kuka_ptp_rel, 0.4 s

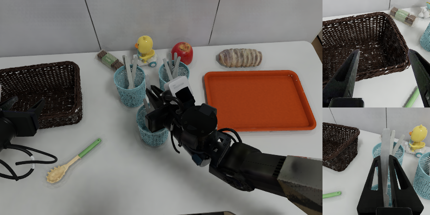R joints 51 102 -50 -42 -19 12, 329 -5 212, 85 50 -13, 50 -86 -9, 9. L joints -9 77 -49 0 0 0, 329 274 207, 89 -16 -43, -17 -98 0, 59. Camera 30 -2 661, 49 -4 -87, -8 -100 0

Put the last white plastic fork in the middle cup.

R: PTP_REL {A1 0.87, A2 6.93, A3 11.18, A4 -18.22, A5 -0.19, A6 0.10}
R: GRIP(26.2)
L: GRIP(60.3)
